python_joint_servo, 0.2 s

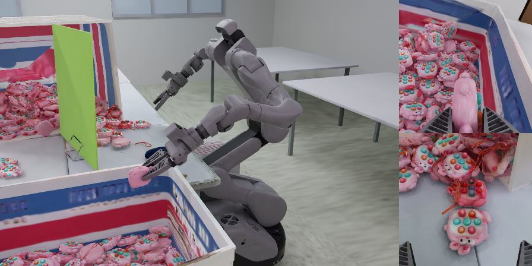R joints -135 -20 73 -165 90 -45 -22, 270 -417 127, 68 -12 -73, -18 -98 0, 119. L joints 79 56 -46 -108 -80 55 0, 547 506 155, 82 -12 -56, 4 -97 25, 33. Base. Camera 794 1738 760, -33 -88 -34, -94 35 0
right.servo_j([-2.358, -0.350, 1.272, -2.871, 1.564, -0.781, -0.384])
right.gripper.move(0.119)
left.servo_j([1.385, 0.980, -0.802, -1.893, -1.405, 0.955, 0.006])
left.gripper.move(0.033)
base.move(0.000, 0.000, 0.000)

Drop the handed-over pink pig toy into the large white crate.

right.gripper.move(0.120)
left.servo_j([1.384, 0.980, -0.800, -1.891, -1.405, 0.955, 0.005])
left.gripper.move(0.000)
